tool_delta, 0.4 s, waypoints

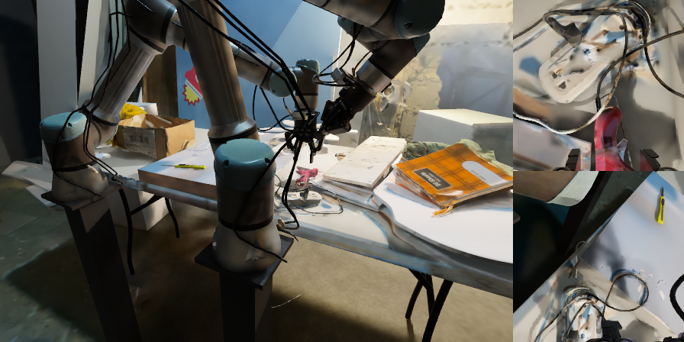R 174 203 731, -54 81 23, -13 -36 93, 0. L 164 333 890, 0 99 -15, -90 6 44, 52. Camera 437, 0 39 92, 100 0 0

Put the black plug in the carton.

R443457606515468502501 L500500500500500500501
